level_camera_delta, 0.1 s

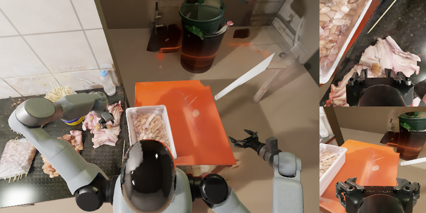R 424 963 401, -35 59 73, 91 3 41, 102. L -328 1116 513, 0 100 -1, -74 -1 -67, 45. Camera 1201, 0 86 51, 100 0 0

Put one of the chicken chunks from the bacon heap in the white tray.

L499505501500500500499
